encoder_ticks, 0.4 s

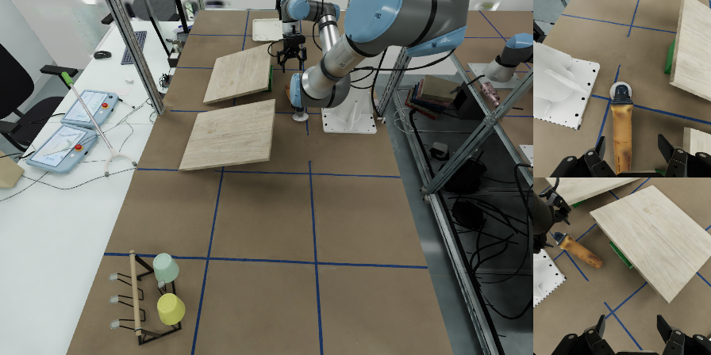R joints 50 -100 141 -87 125 9, 318 -394 287, 4 18 -98, 74 -67 -9, 83. L joints -18 -165 -78 -50 -103 -178, 290 -92 193, -9 33 -94, 97 25 -1, 83. Camera 374 1121 1000, 3 -57 -82, -100 -3 -1
2612,914,3657,1053,3471,2148,83,1844,165,1159,1481,878,23,83

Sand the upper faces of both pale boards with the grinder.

2638,893,3660,1050,3482,2150,83,1853,145,1227,1429,882,14,83
